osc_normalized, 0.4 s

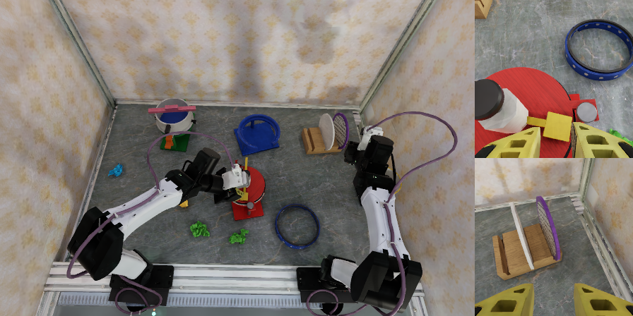R 387 -398 231, 83 -20 -53, -23 -97 1, 23. L 250 -14 156, 11 -76 -64, -99 -14 -1, 19. Camera -108 11 995, 50 -1 -87, 1 -100 2

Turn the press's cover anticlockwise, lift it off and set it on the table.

[0.000, 0.000, 0.000, 0.000, 0.000, 0.000, 0.49, 0.152, 0.076, 0.036, -0.001, 0.000, 0.066, -0.33]
